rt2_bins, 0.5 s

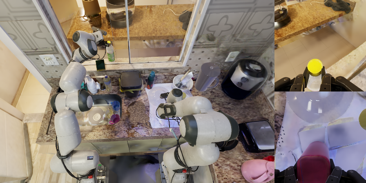R 390 -305 291, 11 1 -99, 14 -99 0, 60. L 888 160 602, 59 -43 -68, -58 -81 1, 28. Camera -153 -37 1456, 54 -2 -84, -6 -100 -1

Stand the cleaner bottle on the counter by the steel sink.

0 128 128 128 128 128 128 199 128 128 128 128 128 127 255
